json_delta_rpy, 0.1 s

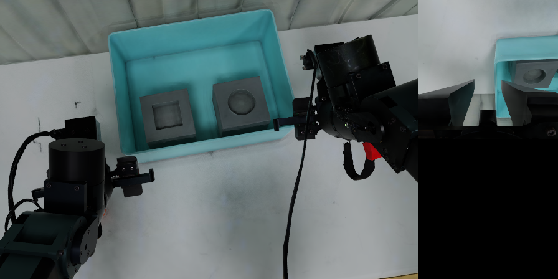R 457 -159 166, 36 0 -93, 0 100 0, 38. L 417 194 130, 51 2 -86, -3 100 0, 57. Camera 264 38 760, 28 -3 -96, -11 -99 0

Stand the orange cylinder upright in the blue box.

{"right": {"position": {"x": -6.7, "y": -7.6, "z": 1.8}, "rotation": {"roll": 0.1, "pitch": 0.1, "yaw": 0.1}}, "left": {"position": {"x": -10.7, "y": 10.6, "z": -1.5}, "rotation": {"roll": 0.1, "pitch": -1.2, "yaw": -0.2}, "grip": 0.79}}
